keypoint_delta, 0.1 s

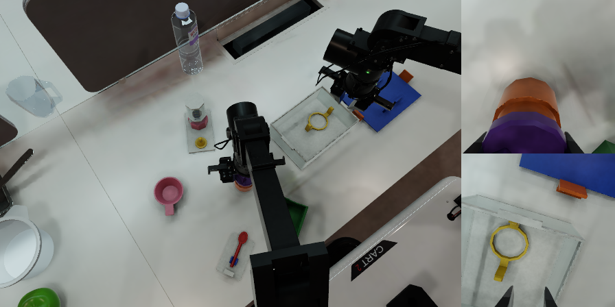R 278 644 385, 8 99 9, 81 -1 -58, 21. L 38 714 223, 0 100 2, 100 0 10, 52. Camera 772, 0 93 37, 100 0 0

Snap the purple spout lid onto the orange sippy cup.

R500500500504500497496500503 L500506500515500502485499497
